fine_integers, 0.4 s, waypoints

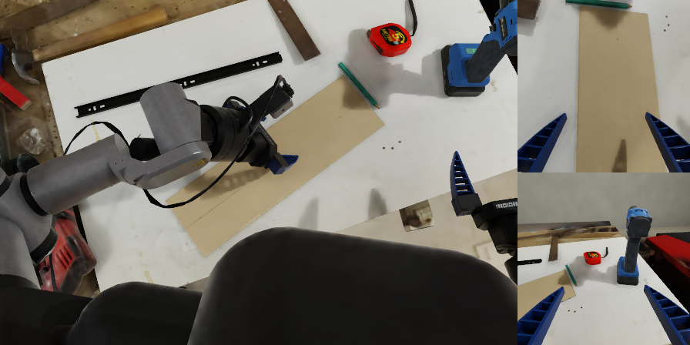R 340 -315 209, 92 27 -28, 28 -96 0, 102. L 364 25 61, 28 -52 -81, -71 -68 19, 102. Camera 122 24 868, 21 3 -98, 14 -99 0
33952,-31465,20905,-23642,-3406,-17754,10220,36385,2527,6113,24752,-9629,6569,10220

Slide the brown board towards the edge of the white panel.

33952,-31465,20905,-23642,-3406,-17754,10220,36611,2358,5513,24728,-9625,6563,10220
